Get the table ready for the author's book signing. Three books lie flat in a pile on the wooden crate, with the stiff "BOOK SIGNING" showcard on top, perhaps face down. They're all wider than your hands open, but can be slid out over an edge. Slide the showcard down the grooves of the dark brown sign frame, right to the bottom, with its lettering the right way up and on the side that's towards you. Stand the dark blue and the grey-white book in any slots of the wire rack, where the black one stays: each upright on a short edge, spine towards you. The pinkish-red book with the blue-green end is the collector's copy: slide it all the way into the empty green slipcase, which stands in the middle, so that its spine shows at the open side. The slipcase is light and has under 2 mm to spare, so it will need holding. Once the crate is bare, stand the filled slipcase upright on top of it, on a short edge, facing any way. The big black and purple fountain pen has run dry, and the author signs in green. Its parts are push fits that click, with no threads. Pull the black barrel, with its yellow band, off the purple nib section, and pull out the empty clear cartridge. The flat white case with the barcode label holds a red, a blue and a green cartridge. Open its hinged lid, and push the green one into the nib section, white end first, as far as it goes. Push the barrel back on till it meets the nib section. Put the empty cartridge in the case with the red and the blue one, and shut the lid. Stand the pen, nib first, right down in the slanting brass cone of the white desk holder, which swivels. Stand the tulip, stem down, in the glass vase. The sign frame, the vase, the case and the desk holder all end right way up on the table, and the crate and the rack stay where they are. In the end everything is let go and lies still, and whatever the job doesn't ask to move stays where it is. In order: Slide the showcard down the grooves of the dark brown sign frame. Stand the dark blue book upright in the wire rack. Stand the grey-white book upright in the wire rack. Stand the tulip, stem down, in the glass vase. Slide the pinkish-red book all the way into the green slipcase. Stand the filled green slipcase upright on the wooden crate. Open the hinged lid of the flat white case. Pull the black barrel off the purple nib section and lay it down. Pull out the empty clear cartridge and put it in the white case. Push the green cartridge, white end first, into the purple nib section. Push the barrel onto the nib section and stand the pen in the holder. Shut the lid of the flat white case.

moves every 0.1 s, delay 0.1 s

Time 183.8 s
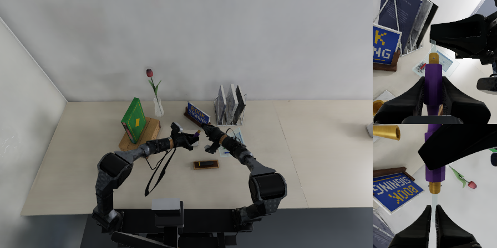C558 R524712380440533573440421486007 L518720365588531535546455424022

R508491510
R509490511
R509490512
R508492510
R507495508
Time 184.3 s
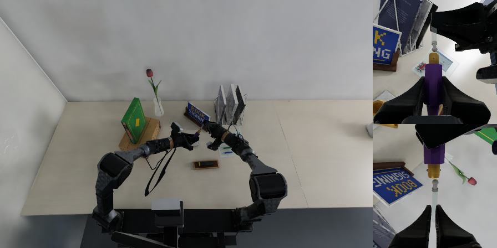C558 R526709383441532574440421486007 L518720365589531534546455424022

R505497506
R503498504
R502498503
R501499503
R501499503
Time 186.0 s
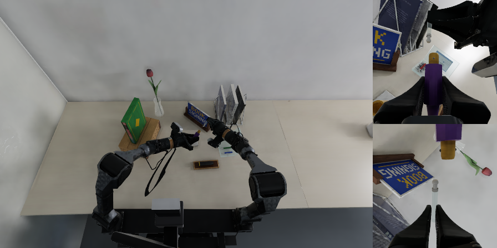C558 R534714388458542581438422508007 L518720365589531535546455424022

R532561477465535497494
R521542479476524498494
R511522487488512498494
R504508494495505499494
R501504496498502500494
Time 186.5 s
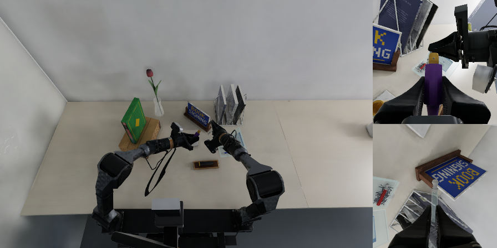C558 R542728383483565574443432546007 L518720365588531535546455424022

R501504497
R501504497
R501503497
R500503498
R500502498
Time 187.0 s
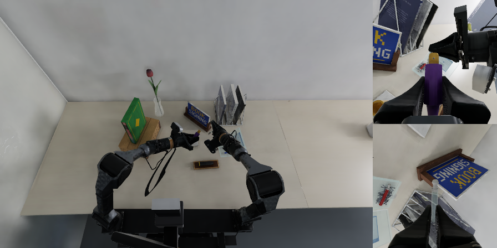C558 R542728382484566574444433548007 L518720365588531535546455424022

R500502498
R500502499
hold
hold
hold
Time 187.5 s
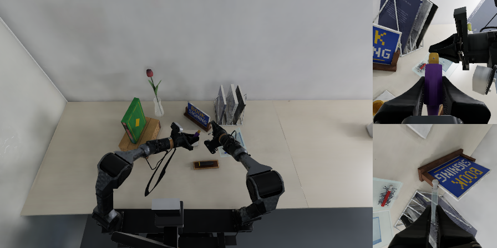C558 R543729382485566573445433549007 L518720365588531535546455424022

R508505499496504499494
R517510498491509498494
R528522493480517498494
R534529489471522500494
R539535490465525502494
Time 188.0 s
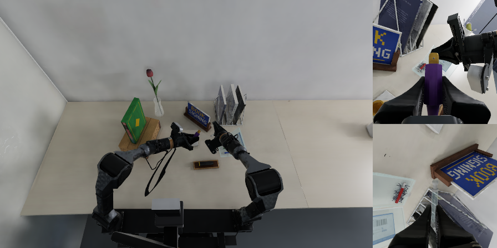C558 R549735380497579562451445568007 L518720365588531535546455424022

R541537493462525503494
R536535493461522506494
R530532491461520509494
R519523490468514510494
R511516490476510510494
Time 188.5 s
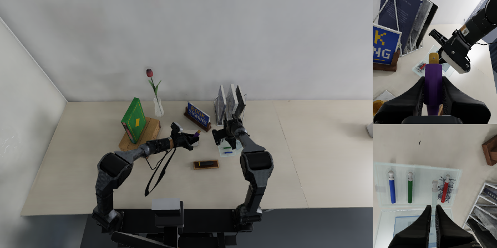C558 R564750377505599513480489597007 L518720365588531535546455424022

R504507493486505507494
R501502497494502504494
hold
R500497501
R501497502
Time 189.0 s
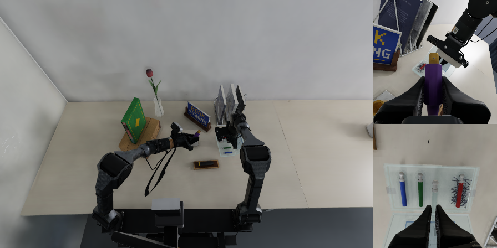C558 R564752375501600501485499599007 L518720365588531535546455424022

R501497502
R501498501
hold
hold
hold
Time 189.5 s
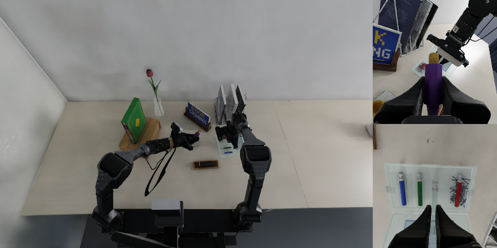C558 R565751375500600501485499599007 L518720365588531535546455424022

hold
R500502501
R499505502
R499511503
R499515504
R499512504
R499512505501501500494
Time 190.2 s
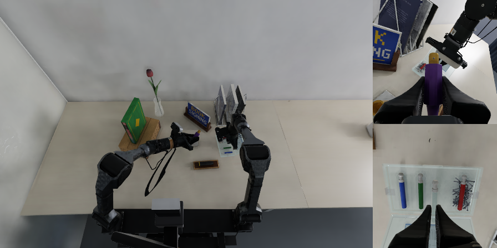C558 R565755375500600499485501599007 L518720365588531535546455424022

R499512505
R499512504
R499510504
R499509504
R499509503
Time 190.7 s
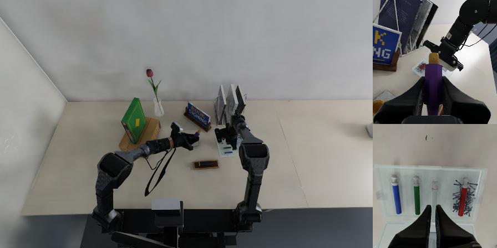C558 R565758376500600499485501599007 L518720365588531535546455424022

R499510502
R498509501
R499508500
R499506500
R498505500
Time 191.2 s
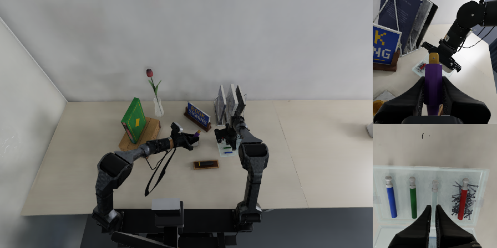C558 R565760376500600500485500599007 L518720365588531535546455424022

R498504500
R498503500
R498503500
R498502500
hold
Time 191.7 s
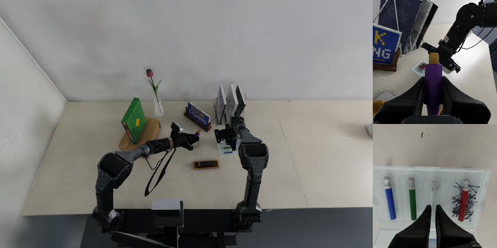C558 R565761376500600500485500599007 L518720365588531535546455424022

hold
hold
R500500500500500501514
R500500500500500501514
R500500500500500500510
hold
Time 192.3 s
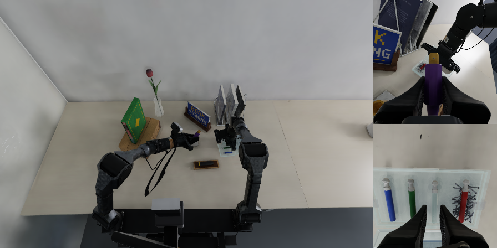C558 R564761376499600500486500599019 L518720365588531535546455424022

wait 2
R501496500
R501493500
R501488498
R501483497
R501484492
R502488488
R502493487
R503494489
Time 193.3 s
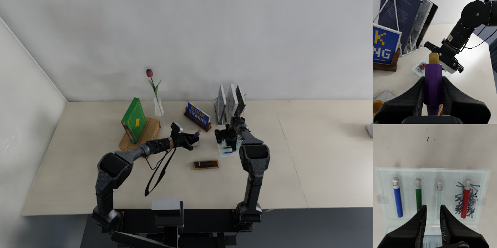C558 R564759373499600499486501599019 L518720365588531535546455424022

R503494494
R503494495
R504494495
R504495494
R504494497
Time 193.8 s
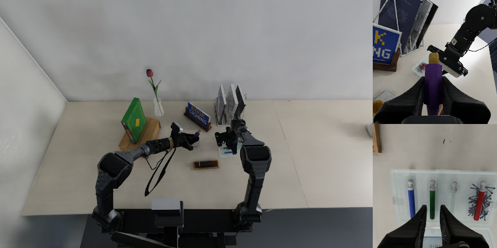C558 R564759369499600498486502599019 L518720365588531535546455424022

R504494500
R504494502
R503494503
R503494503
R503494502
R503495502
R502496501
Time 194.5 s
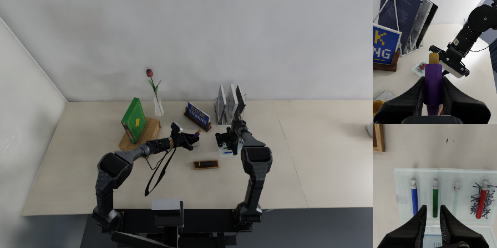C558 R565758369499600500486500599019 L518720365588531535546455424022

hold
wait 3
R500501500500499499500
R499503500
R500506501
R499508501
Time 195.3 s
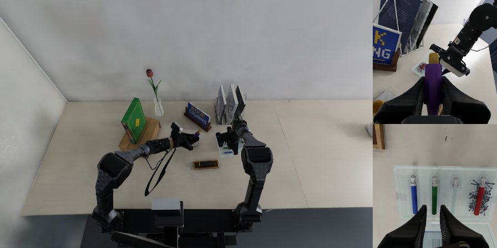C558 R566757369499600501486499599019 L518720365588531535546455424022

R499508500
R499510499
R499513499
R499512499
R499512498498499499500
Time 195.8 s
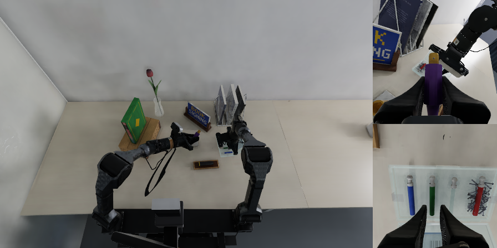C558 R566759370499600502486498599019 L518720365588531535546455424022

R499511498
R499509498
R498508498
R498507498
R498507498
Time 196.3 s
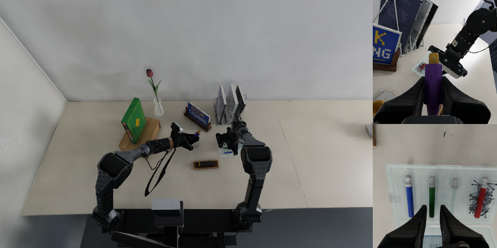C558 R566760370500600502486498599019 L518720365588531535546455424022

R498507498
R498505498
R499503499
hold
hold
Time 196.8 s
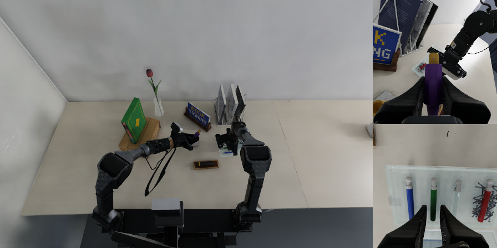C558 R566762369500600500485500599019 L518720365588531535546455424022

hold
R500500500500500500480
R499500500500500500480
R500500500500500500494
R500500499500500500494
R500500499500500500494
R500498499
R500495499
R500488499
R501481500
R501475500
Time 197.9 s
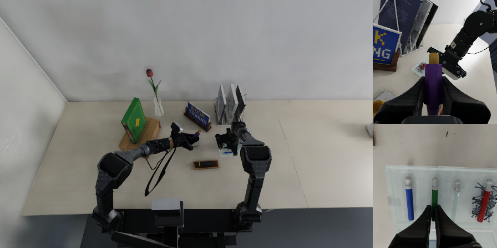C558 R566761369500600500485500599006 L518720365588531535546455424022

R501470502
R500473503
R500478502
R501484502
R501488502
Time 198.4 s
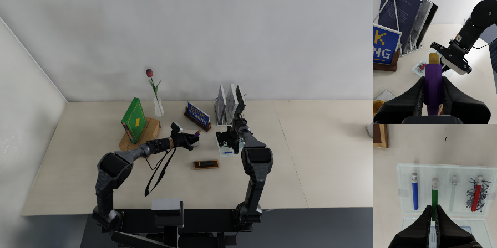C558 R566755369500600500485500599006 L518720365588531535546455424022

R501490503
R500490503
R500490503
R500490503
R501492502
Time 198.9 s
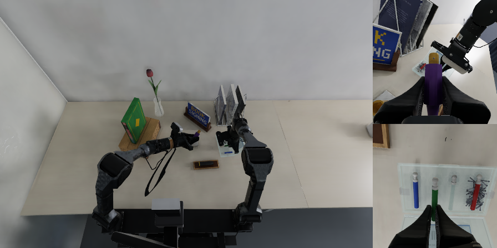C558 R566753369500600500485500599006 L518720365588531535546455424022

R501495501
hold
hold
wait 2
R498496505506497497494
R496492509513494495494
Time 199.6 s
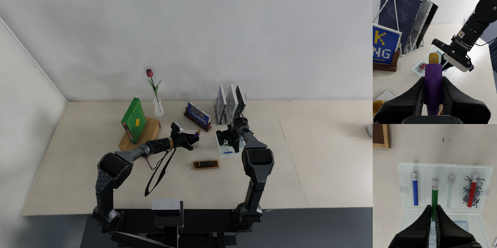C558 R566752370501600502484499599006 L518720365588531535546455424022

R486483517526486493494
R477475523535480492494
R464466522541475494494
R454460519542472497494
R447456513541471501494
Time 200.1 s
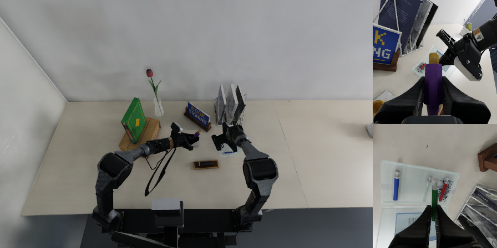C558 R557741376503589545457461581006 L518720365588531535546455424022

R443453509539470504494
R451448517540471502494
R470463516527479503494
R477459523527479504494
R472457517526471505494
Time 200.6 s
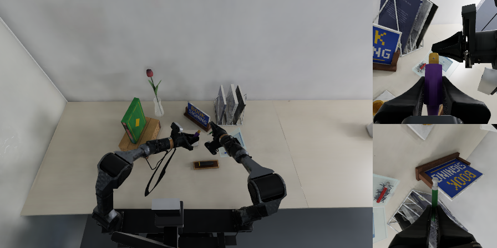C558 R541724382479560577438431537006 L518720365588531535546455424022

R462450511529462506494
R460460499523463507494
R465471492516469507494
R479487493507482505494
R489497496502491504494
